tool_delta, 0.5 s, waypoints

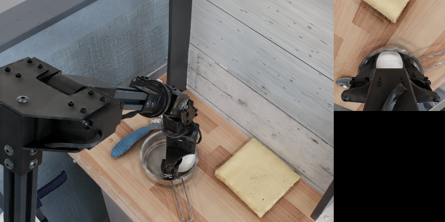R 12 629 385, 1 100 1, -22 2 -97, 46. Camera 645, 0 79 61, 100 0 0

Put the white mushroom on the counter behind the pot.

R503499493500500501481
